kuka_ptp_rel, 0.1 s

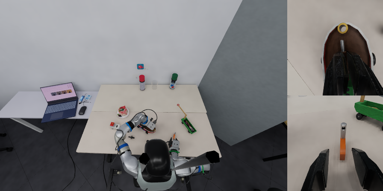R joints -13 -62 76 -31 39 -29 -81, 225 -179 44, 93 -19 -31, -21 -98 -2, 36. L joints -92 44 -81 16 -24 -1 -66, 306 14 109, -6 -42 -90, -75 62 -24, 9. Camera -72 47 1008, 63 2 -78, 0 -100 -3

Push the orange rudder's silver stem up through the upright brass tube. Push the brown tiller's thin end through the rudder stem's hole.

R: PTP_REL {A1 0.22, A2 1.04, A3 -0.41, A4 0.69, A5 -0.34, A6 0.07, A7 -0.35}
L: GRIP(0.0)
